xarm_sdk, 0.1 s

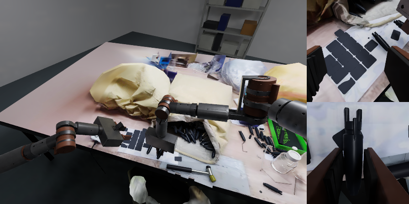R 543 -53 55, -1 -3 -100, -42 -91 3, 18. L 595 125 142, 39 -63 -67, -85 -52 0, 54. Base. Camera 152 -2 751, 74 -2 -67, -1 -100 1
right.set_servo_cartesian([542.7, -52.9, 54.8, 178.4, 0.0, -24.9])
right.set_gripper_position(213)
left.set_servo_cartesian([595.0, 124.9, 141.8, -179.7, -48.0, -58.9])
left.set_gripper_position(639)
base.move(0.0, 0.0, 0.0)

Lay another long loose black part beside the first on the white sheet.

right.set_servo_cartesian([557.5, -32.6, 59.9, 179.4, -4.4, -24.6])
right.set_gripper_position(0)
left.set_servo_cartesian([595.0, 124.9, 141.8, -179.6, -48.1, -59.0])
left.set_gripper_position(641)
